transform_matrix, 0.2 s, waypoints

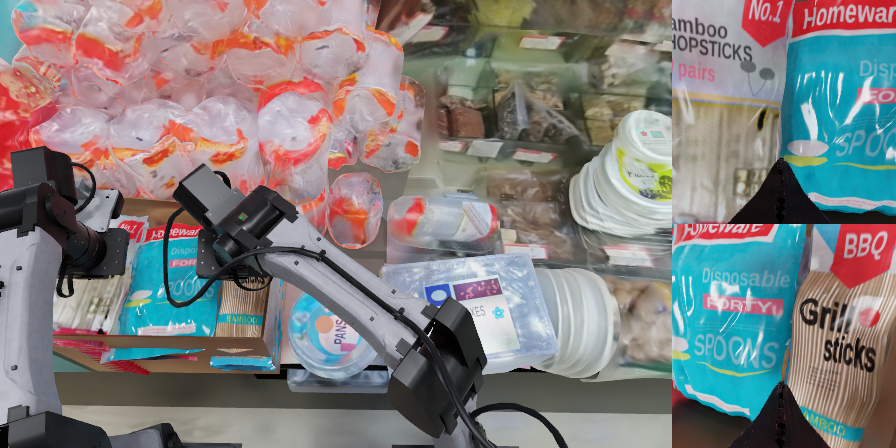R 283 147 914, 17 35 -92, 11 -94 -34, 0. L 276 322 932, 21 8 -97, 5 -100 -7, 0. Camera -8 -20 1587, 48 -1 -88, 1 -100 1
right matrix: 0.979 0.112 0.169 0.283 0.046 -0.935 0.351 0.147 0.198 -0.336 -0.921 0.914; gripper: 0.000
left matrix: 0.976 0.046 0.214 0.276 0.029 -0.996 0.082 0.322 0.217 -0.074 -0.973 0.932; gripper: 0.000

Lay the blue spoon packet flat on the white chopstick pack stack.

right matrix: 0.983 0.097 0.156 0.284 0.031 -0.924 0.380 0.166 0.181 -0.369 -0.912 0.889
left matrix: 0.984 0.043 0.174 0.276 0.026 -0.995 0.098 0.329 0.177 -0.092 -0.980 0.901
